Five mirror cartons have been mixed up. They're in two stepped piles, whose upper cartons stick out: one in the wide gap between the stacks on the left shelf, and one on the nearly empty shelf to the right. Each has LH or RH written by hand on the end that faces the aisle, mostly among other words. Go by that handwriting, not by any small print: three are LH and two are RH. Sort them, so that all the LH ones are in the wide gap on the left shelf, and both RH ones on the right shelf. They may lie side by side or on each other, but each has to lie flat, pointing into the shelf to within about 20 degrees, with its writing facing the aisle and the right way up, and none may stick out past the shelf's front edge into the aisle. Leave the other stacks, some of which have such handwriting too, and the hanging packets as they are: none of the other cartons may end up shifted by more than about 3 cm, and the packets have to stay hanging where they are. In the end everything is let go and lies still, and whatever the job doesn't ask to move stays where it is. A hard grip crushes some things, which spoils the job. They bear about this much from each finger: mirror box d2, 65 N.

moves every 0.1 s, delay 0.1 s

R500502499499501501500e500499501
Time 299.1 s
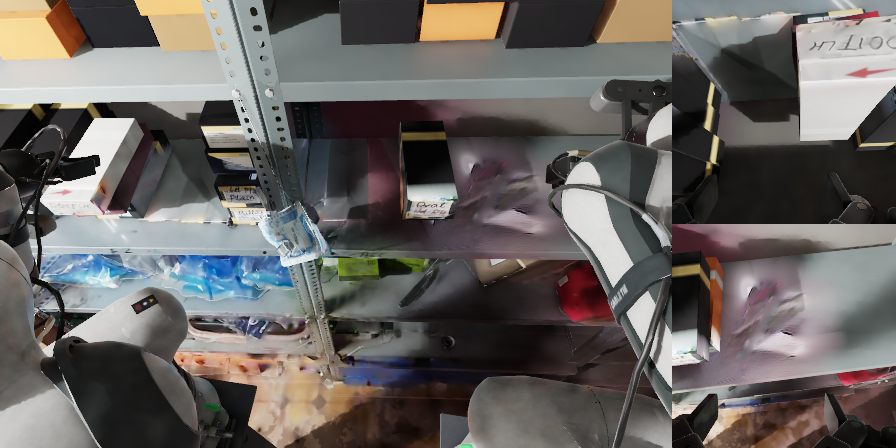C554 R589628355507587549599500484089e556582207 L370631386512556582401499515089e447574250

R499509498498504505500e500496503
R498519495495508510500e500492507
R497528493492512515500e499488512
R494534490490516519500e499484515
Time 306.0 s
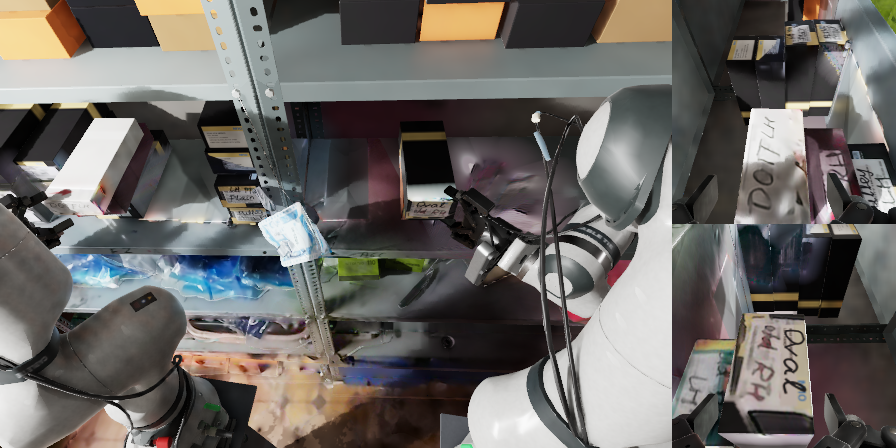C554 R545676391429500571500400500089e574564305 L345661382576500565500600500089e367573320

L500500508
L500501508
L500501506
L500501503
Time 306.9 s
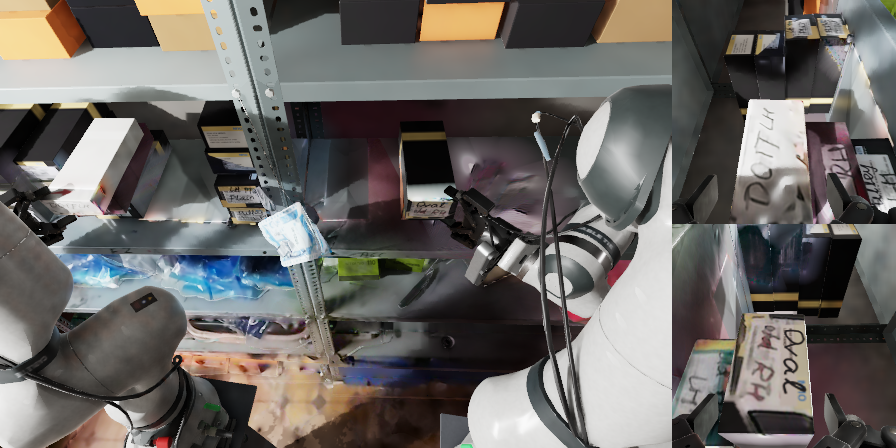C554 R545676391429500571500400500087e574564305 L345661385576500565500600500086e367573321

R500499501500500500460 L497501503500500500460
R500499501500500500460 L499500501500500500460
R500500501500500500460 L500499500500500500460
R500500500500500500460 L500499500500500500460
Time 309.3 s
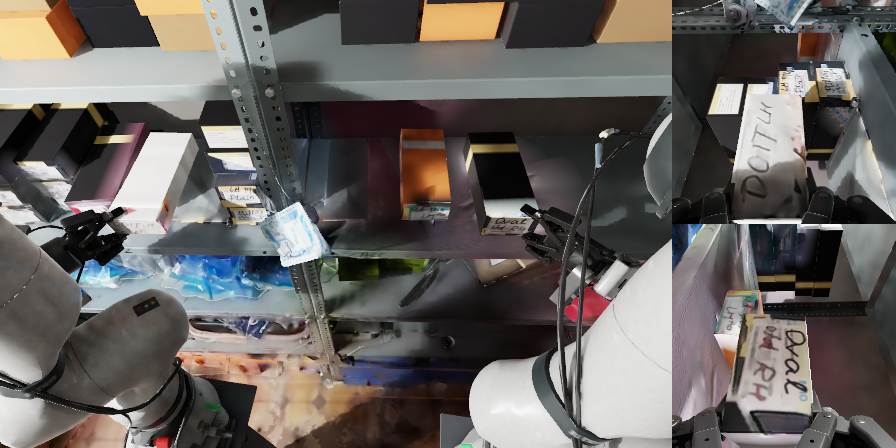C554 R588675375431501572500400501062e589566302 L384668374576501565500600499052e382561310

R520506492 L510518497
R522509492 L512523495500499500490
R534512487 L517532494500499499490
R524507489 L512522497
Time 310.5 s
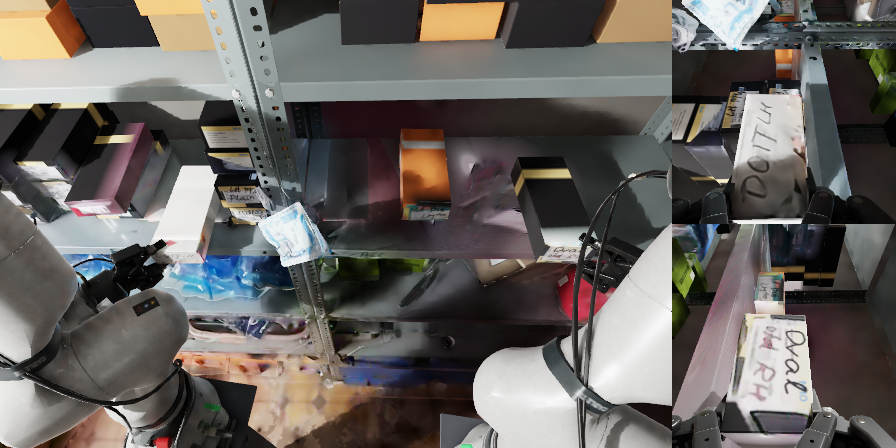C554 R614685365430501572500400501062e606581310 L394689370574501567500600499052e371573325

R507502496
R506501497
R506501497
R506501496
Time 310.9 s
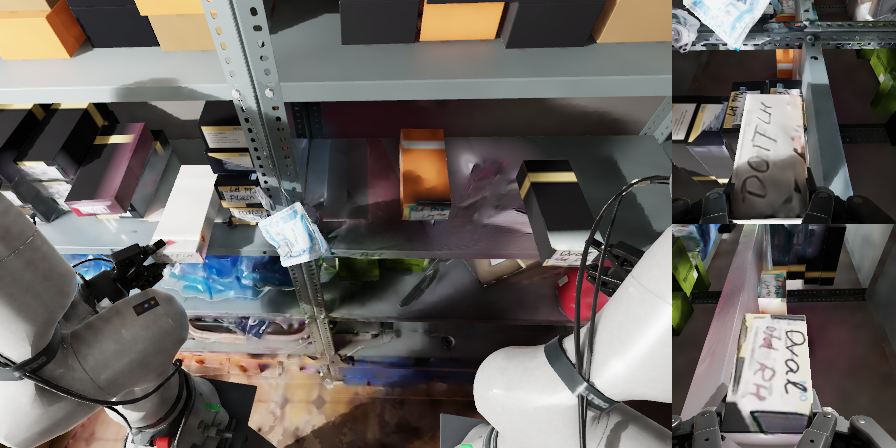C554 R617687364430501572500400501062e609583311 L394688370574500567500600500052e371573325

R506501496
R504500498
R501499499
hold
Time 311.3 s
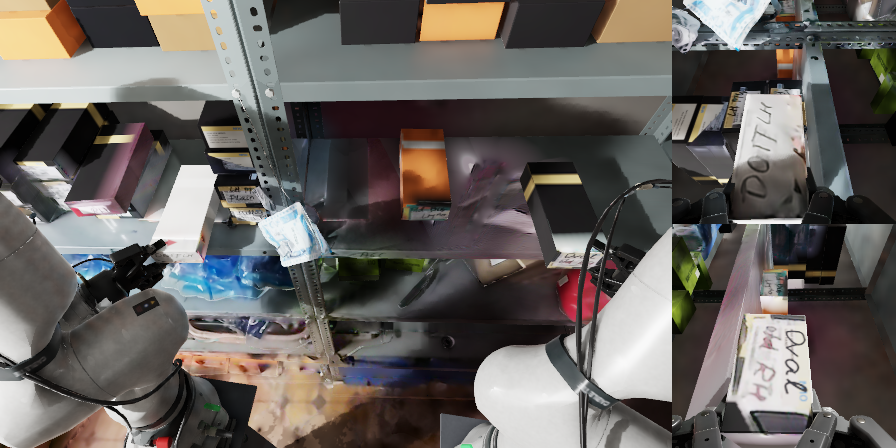C554 R619687363430501572500400501062e610584311 L394688370574500567500600500052e371573325

hold
hold
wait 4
R500505500 L499506500
R499511500 L497511501500501500490
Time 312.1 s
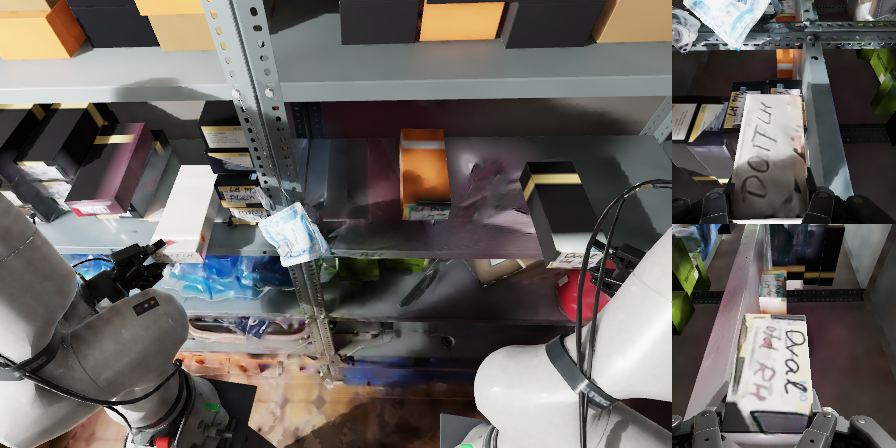C554 R619687363430500571500400501062e610585311 L394689370574500567500600500052e370574325

R499514503 L497515504
R500513507 L499514507
R501506506 L500508505
R501502503 L500503501
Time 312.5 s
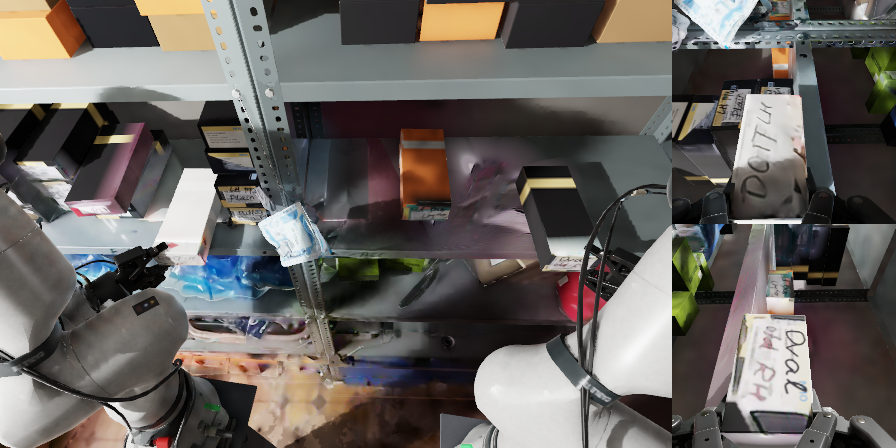C554 R618692364430500571500400500062e612588313 L394694372575500566500600500052e367577328

R502500500500500500528 L499500500500500500537
R502500500500500500528 L499500500500500500537
R501500501500500500528 L500500500500500500537
R500501500500500500521 L500502499499500501529
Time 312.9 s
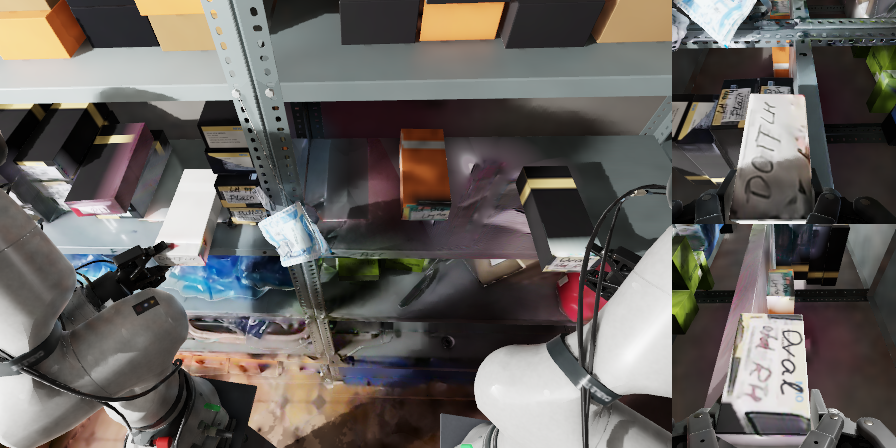C554 R618691365430500571500400500078e612588313 L393693372575499566501600501069e367578329

R497502487500500500512 L502502486499500501520
R494502474 L504501474500499500510
R488496469500502500500 L510497470
R483491475 L515494475500498500500
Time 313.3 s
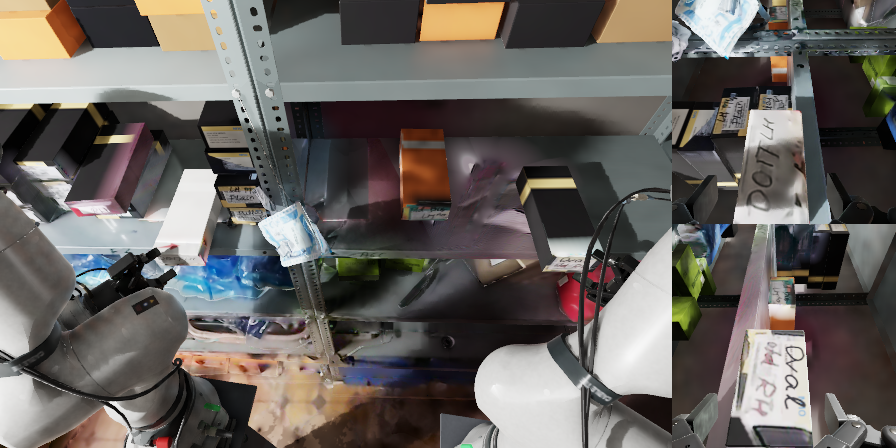C554 R616692356431499572501400500090e611586311 L395693363574499567501600500088e368576326

R479479488 L518483487
R480473495 L518473495
R490470504499504499500 L511468502500497500500
R496472508499509499500 L506470505499493500500
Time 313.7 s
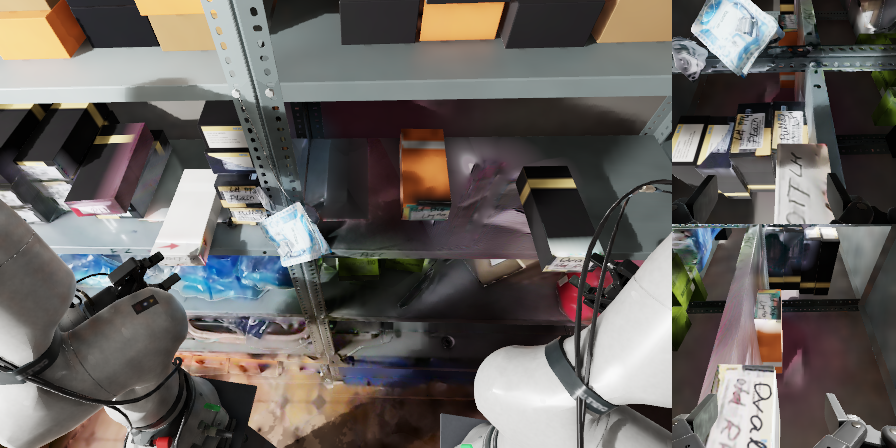C554 R609681354432500573500400500090e606577306 L402683360573499569500600501088e374568317

R500484521499508500500 L502480515499493500500
R499494531499504500500 L502488525499494501500
R500502539 L502498534
R501503538 L503502535
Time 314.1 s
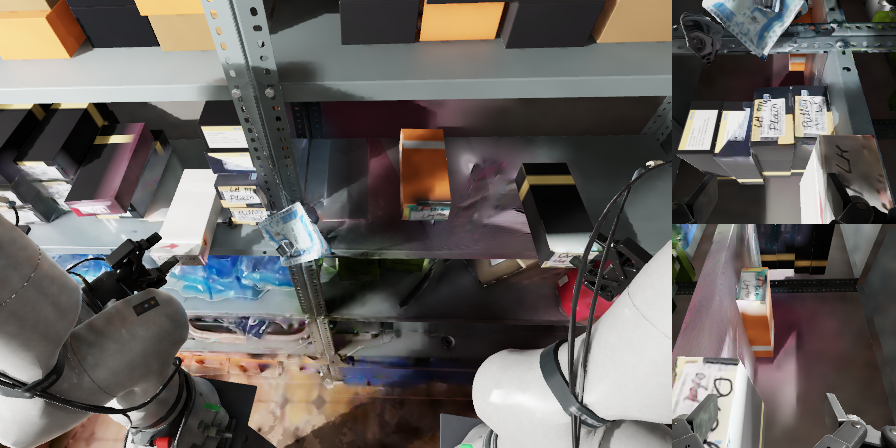C554 R609677365438500578500400500090e599571302 L402677369567500575500600500088e383561310

R503501535 L501502536
R503501536 L499502536
R502502537 L500503536
R502502537 L501503537
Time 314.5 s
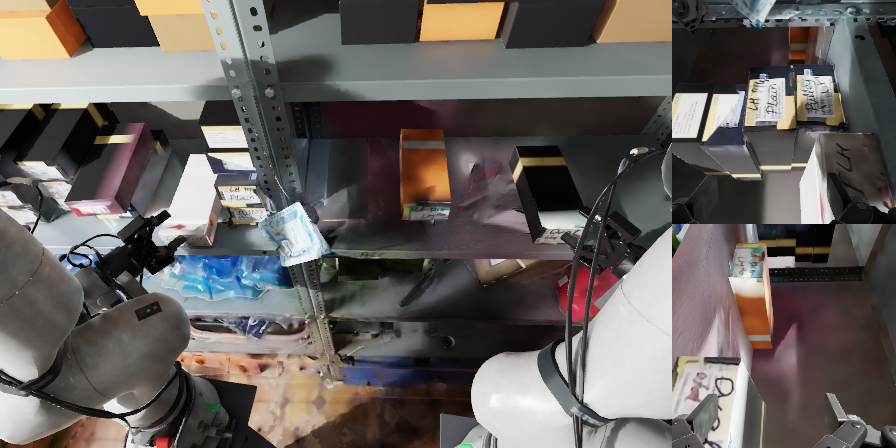C554 R610676380438500579500400500090e597572307 L403677383567500574500600500088e385562315

R502502535 L501502535
R502501533 L500502533
R500501504 L498500505
R499501476 L497498478
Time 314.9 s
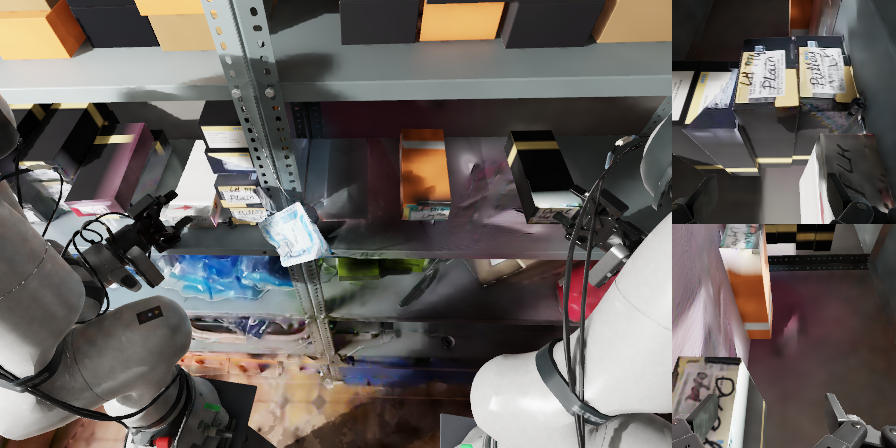C554 R610677391438501578500400501090e596574310 L403677395567500574500600500088e386562318

R500499470 L496496473
R488490481501499499500 L493484481501501500500
R473488491500497498500 L491477488500503500500
R467486486500497498500 L487471482500503500500
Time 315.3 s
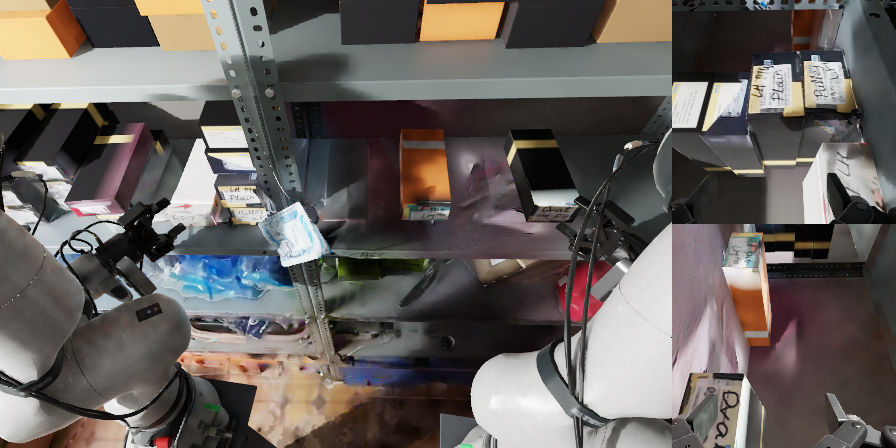C554 R605674382437500577500400500090e595571306 L401672385568500573500600500088e388560311

R484491488 L492482486
R488493494 L494485487
R482493500499498499500 L493482486499502500500
R473489499 L487471479
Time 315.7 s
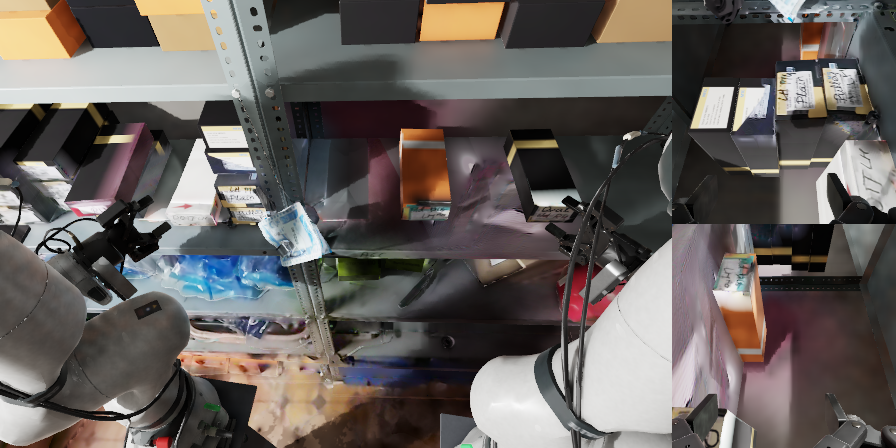C554 R597670378435500576499400500090e590565300 L397663379570500572500600500088e393556300

R486491499 L492481486
R497498498 L496484487500501499500
R502503499 L495481486
L488471479500502500500
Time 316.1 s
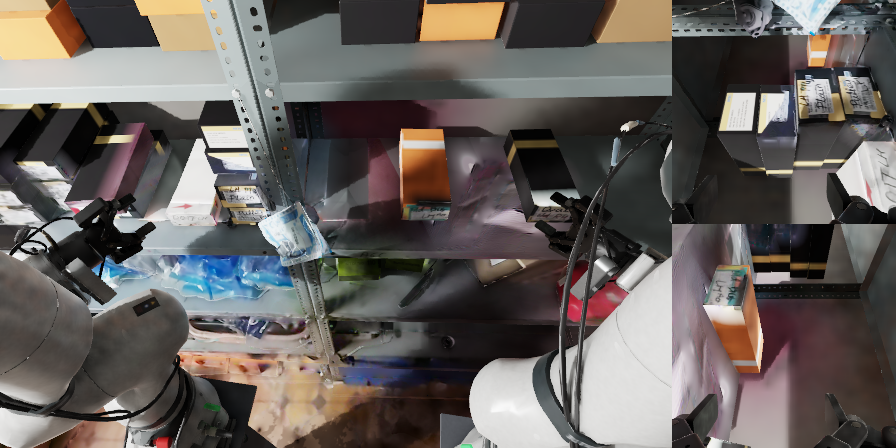C554 R593668378435502576498400501090e587562296 L394654373571499570500600500088e399555288

L493481485
L498484487
L498480486
L493470478
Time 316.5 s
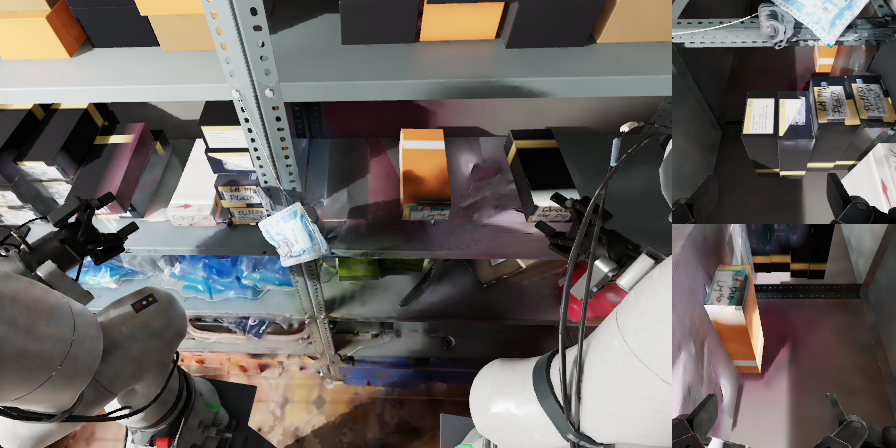C554 R593668378435502576498400500090e587563296 L391645367572500569500600500088e407555279

L496481485
L500485487
L500480486500499500500
L497469478
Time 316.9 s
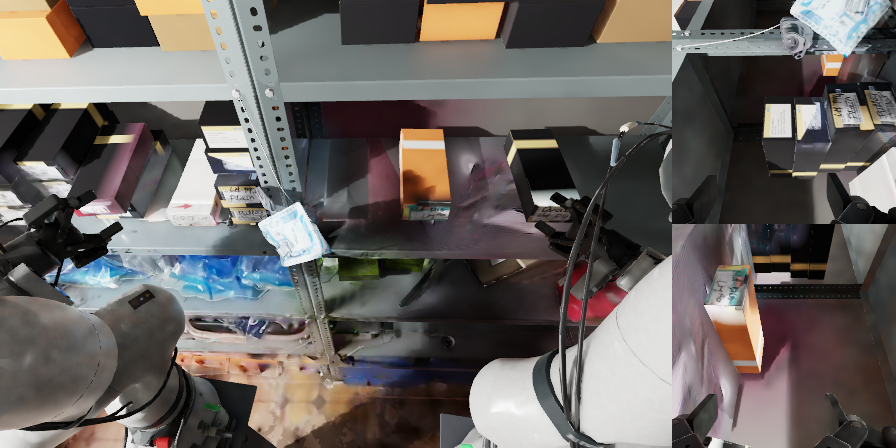C554 R593668378435502576498400500090e587563296 L390636360572500570500600501088e417557270

L499481485
L502485487499499499500e524507495
L501482487e525507498
L499474482500498500500
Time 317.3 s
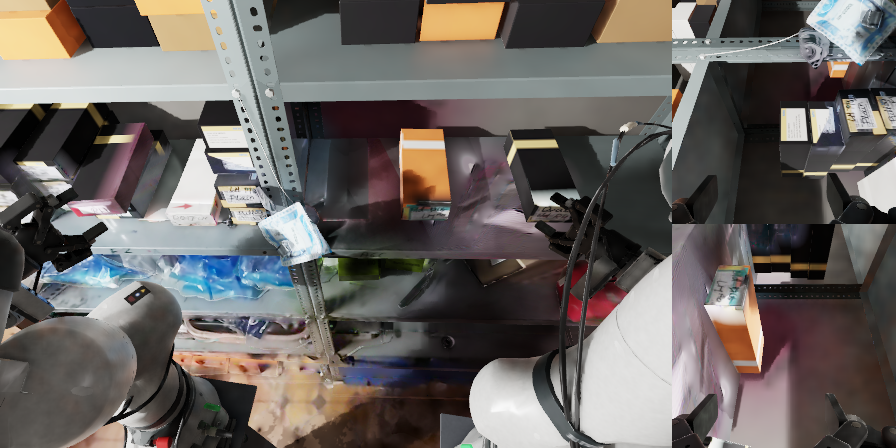C554 R593668378435502576498400500090e587563296 L390627353570499571501600500088e429561264

L500480485
L501487491
L500490492500499500500
L499490492
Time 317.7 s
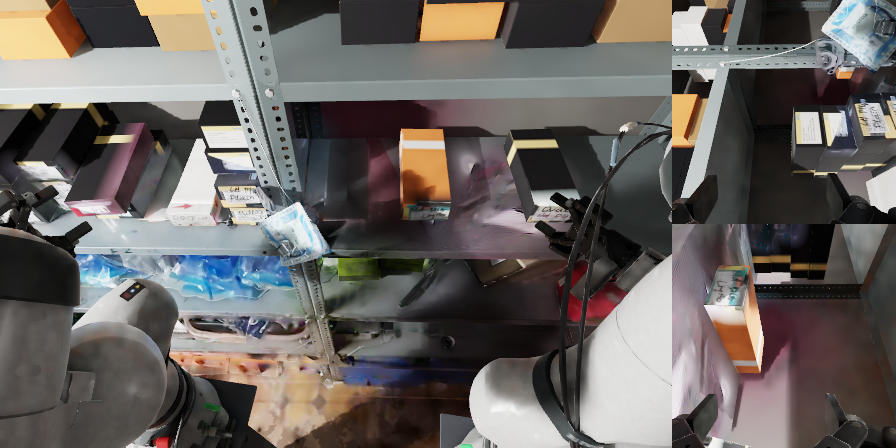C554 R593668378435502576498400500090e587563296 L390620348569500572500600500088e438564262

L500491493
L501494496
L500495496
L500494495e507500507
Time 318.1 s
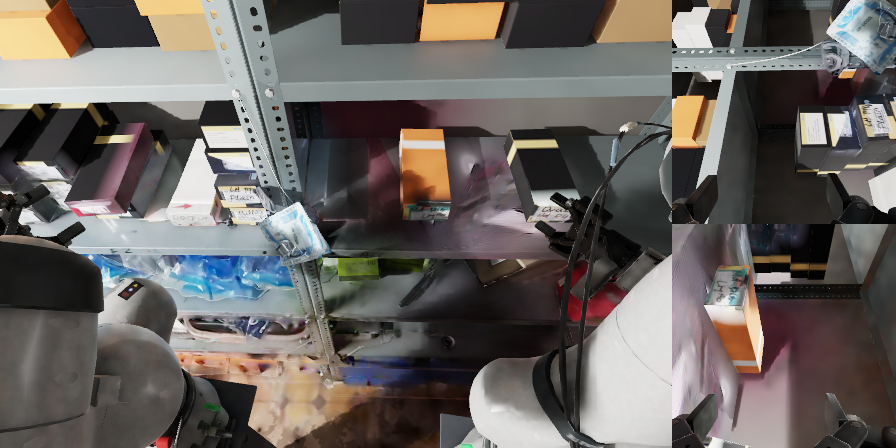C554 R593668378435502576498400500090e587563296 L390617346569500573500600500088e442566262

L500493495e508500509
L500495497
L499497500
hold
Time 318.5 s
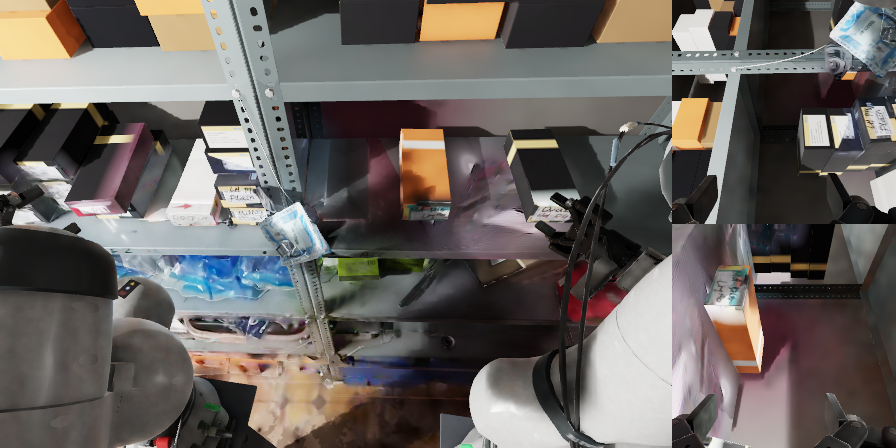C554 R593668378435502576498400500090e587563296 L390616344569500573500600500088e444566263

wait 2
R498500501e500501503
R493501503501499502500e499503509
R486503506501498505500e498507518
R481506508501499508500e496511527
